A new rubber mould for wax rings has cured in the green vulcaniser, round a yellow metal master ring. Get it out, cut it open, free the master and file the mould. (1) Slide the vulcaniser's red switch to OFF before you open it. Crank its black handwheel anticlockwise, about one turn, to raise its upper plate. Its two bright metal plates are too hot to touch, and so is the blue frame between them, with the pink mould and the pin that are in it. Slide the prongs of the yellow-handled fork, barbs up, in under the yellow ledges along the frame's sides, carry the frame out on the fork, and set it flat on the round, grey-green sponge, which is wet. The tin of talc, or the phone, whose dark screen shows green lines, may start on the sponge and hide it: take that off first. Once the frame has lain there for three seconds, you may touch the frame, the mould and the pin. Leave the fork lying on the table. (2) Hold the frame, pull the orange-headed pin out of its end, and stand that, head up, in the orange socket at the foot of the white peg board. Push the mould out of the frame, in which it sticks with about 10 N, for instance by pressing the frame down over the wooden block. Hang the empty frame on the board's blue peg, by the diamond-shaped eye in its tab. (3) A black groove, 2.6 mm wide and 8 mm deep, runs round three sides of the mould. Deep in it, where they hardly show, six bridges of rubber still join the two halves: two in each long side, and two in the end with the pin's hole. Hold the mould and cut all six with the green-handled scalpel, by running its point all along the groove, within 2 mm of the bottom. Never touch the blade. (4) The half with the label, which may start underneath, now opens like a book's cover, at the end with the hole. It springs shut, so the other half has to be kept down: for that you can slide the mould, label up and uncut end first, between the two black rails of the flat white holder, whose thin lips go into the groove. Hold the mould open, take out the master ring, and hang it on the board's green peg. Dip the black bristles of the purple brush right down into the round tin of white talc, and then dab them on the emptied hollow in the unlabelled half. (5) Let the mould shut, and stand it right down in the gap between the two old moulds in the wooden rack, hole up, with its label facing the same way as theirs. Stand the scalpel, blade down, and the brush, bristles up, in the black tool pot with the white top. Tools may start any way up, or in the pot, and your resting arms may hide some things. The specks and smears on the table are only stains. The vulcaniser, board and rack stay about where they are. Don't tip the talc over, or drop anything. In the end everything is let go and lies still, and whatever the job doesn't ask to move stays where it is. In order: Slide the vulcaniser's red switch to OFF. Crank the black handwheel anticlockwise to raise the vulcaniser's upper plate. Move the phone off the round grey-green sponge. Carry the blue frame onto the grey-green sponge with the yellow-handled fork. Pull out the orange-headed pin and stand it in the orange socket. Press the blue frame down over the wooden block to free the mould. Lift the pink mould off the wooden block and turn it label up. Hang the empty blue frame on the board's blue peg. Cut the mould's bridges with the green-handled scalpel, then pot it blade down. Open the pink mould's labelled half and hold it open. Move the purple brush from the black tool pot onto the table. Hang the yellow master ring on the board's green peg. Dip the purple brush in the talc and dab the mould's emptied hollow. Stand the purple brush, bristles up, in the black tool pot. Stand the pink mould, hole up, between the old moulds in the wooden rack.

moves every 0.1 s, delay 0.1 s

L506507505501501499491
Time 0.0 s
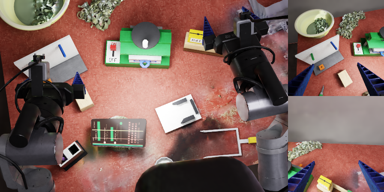C577 R552723359476526594597496525104e577720231 L441730319502561579600499498103e444722212

L512513509502503499491
L525530517502506497471e492499492
L535541526504508496475e488498494
L539550527504509496461
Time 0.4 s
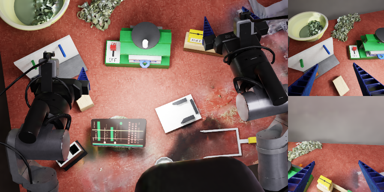C577 R552723359476526594597496525103e577720231 L448737326508556582600497492078e443722211

L540550528504509496473
L540548529504509496473e492497518
L540546529504509496486e487495526
L527536520502507498493
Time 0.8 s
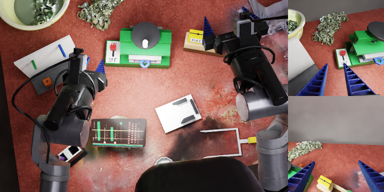C577 R552723359476526594597496525103e577720231 L465756339522549584597491479036e442721215

L518524512501504498500
L507510507
L502504502e495498504
hold
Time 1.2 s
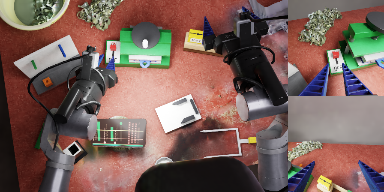C577 R552723359476526594597496525103e577720231 L471764343528547584596489474032e440720221

hold
hold
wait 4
Re515497501
Re529493503
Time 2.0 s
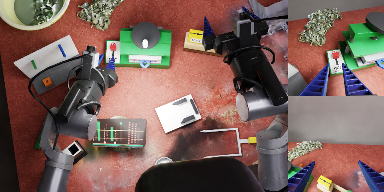C577 R552722359477526594597497525103e579720231 L471764344528547584596490474032e439720221

Re533490505
Re535487506
Re538484509
Re540480511
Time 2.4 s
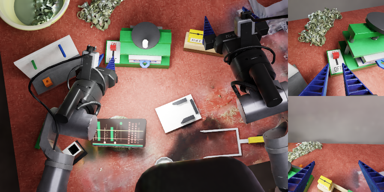C577 R552722359477526594597498525103e589717233 L471764344528547584596490474032e439720221

Re540477512
Re540474514
Re540471516
R501501499e541467519
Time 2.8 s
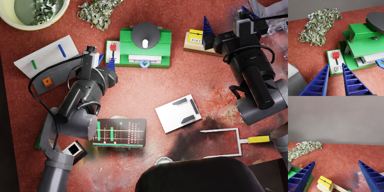C577 R552722359476526594597497525103e599711237 L471764344528547584596490474032e439720221

R502501499e540462521
R502502499e538460523
R503502499e535457525
R504501499e533454527
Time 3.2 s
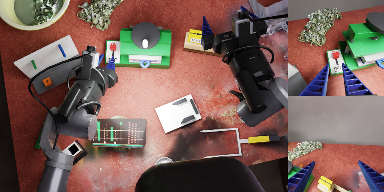C577 R551722359476526594597496526103e608703242 L471764344528547584596490474032e439720221

R505501500e531450530
R505501500e528446532
R506501500e525444533
R509501500e521442533
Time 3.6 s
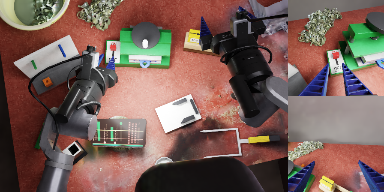C577 R549722359475526593596497527103e614694249 L471764344528547584596490474032e439720221

R512500500e517441533
R515500501e513441532
R517499501e509441531
R520498502501503500500e505441529
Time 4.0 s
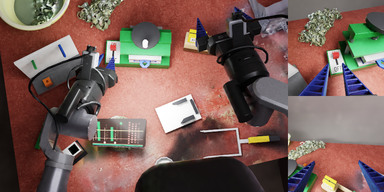C577 R547723358474527593596497528103e617682258 L471764344528547584596490474032e439720221

R518498502501503500500e499441531
R518497502501503500500e495442531
R517497503501503500500
R516496503e496460519
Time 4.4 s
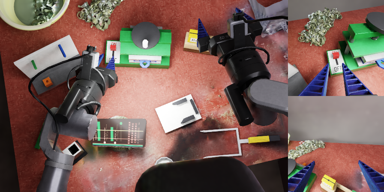C577 R549723358475527593596496527103e617672264 L471764344528547584596490474032e439720221

R511498502e494466518
R510497502
R513496502
R513497502
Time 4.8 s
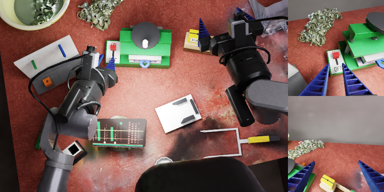C577 R549723358475527593596496527103e617667267 L471764344528547584596490474032e439720221

R512497502
R512497502e499483506
R512497502
R507501500
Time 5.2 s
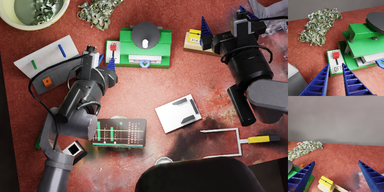C577 R550722359476526594596496526103e617665267 L471764344528547584596490474032e439720221

R505503499
R504501499
R503501500
hold
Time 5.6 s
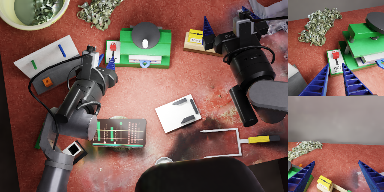C577 R552723359477526594597496525103e616663268 L471764344528547584596490474032e439720221

hold
hold
hold
L502502503
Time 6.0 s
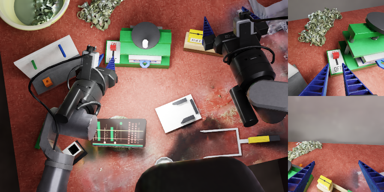C577 R552723359476526594597496525103e616663268 L471764344528547584596490474032e439720222

L503504507499500501500
R491502496497499499492 L506507513498501501500
R481504492495498499492 L508510518497501501500e500494525
R456508482489494498476 L508510518
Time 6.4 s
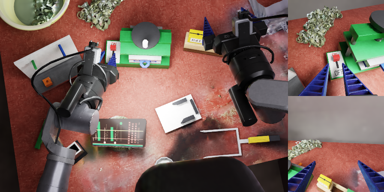C577 R550723358477529593597496526098e615662270 L473767348528549583596490474032e440719226

R441513475484493496479 L506510516
R430511472483492496468 L505508511
R430512472483491495477 L505505507
R431511473483491495478 L503502503500500499468
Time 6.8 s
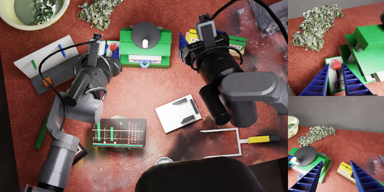C577 R527730348471551581594497535061e604661279 L474770353528550582596491474032e441717233

R436510476484493495489 L502501500500500499468e494497503
R453506484489495497495 L500501500500500500480e492497502
R470503491493496499500 L500501500500500501480
R487502497497498499500 L500501500500500501480
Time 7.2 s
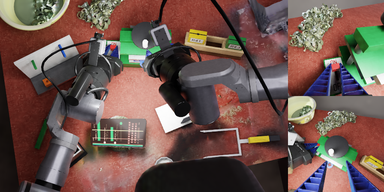C577 R505734338468569565590500544045e587658288 L475770354528549582596490474021e440716235

R494499500
R499499500 L500501498
L500501496
L500501493
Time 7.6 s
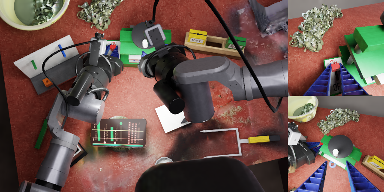C577 R503734338468570564589500545045e584658289 L475770354528549583596491473021e440716234

L499501490e493501492
L499501489e492501491
L500501489
L500501491
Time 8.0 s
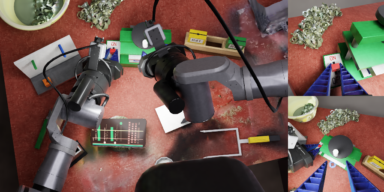C577 R503734338468570564589500545045e584658289 L475770350528549583596491474021e438717232

L500501494
L500501496500500500514
L500501497500500500514
L500501498500500499511
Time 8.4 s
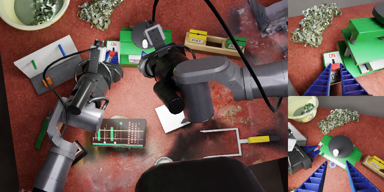C577 R502734338468570564589500545045e584658289 L475770349528549583596491474027e438717230

hold
hold
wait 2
L497495492
L494490484
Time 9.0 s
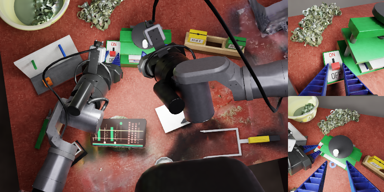C577 R502734338468570564589500545045e584658289 L475770348528549583596490473033e436717228

L493487470498507504509
L494484460496514507509
L499487459495520510518
L504492461494524511514
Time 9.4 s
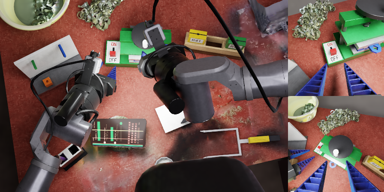C577 R502734338468570564589500545045e584658289 L472765334535555576592495461045e424713222

L504493463494525512520
L503493464495525512514
L504494463495526512520
L502494464494525512514
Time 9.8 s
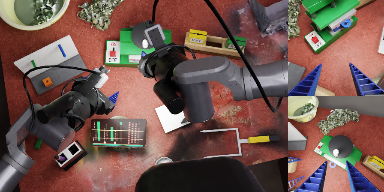C577 R502734338468570564589500545045e584658289 L474764318549568554571504430071e407699226

L502493464494525512520
L503493464494525512514
L503494464494525512514
L502493465494525512508
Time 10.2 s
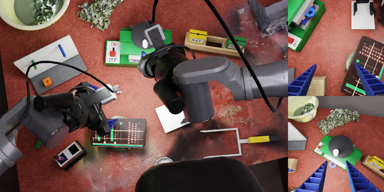C577 R502734338468570564589500545045e584658289 L474762301551582527540506408095e401688233

L501493466494524512506
L502493467495523511500
L502495476497517508500
L502497484498511505500
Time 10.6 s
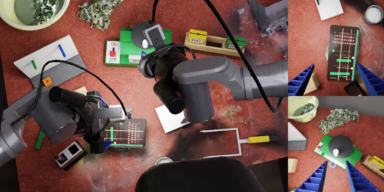C577 R502734338468570564589500545045e584658289 L475760287542591504507502400102e401683240

L502498492499505502500
L502498498
hold
hold
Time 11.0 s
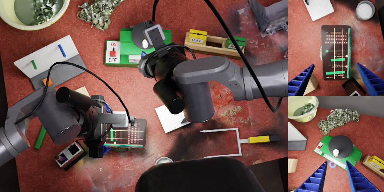C577 R502734338468570564589500545045e584658289 L475759284539592500500500400102e402683242

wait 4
R498504504 L504506499
R495508508 L507512498499501499500
R493515514 L511521498
R493520518 L511527498
R496516514 L509522497
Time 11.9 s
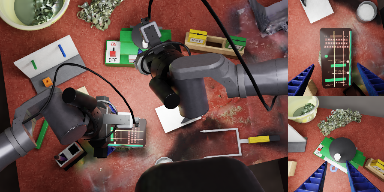C577 R499738341467569564589500546045e581660289 L479765284540592499499500400102e404686242

R498511509 L505515498
R499506505500501500460 L502508500500500500460
R501503502500501500460 L500503500500500500460
R501502501500500500469 L499501500500500500460
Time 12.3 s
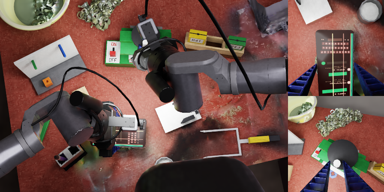C577 R498741345468570564589500545023e579663290 L481770283540592499499499400087e407689243

R501502500500500500485 L500501500500500500460
R501502500500500500484 L500501500500500500460
R501502500500500500484 L499501500500500500460
R501502500
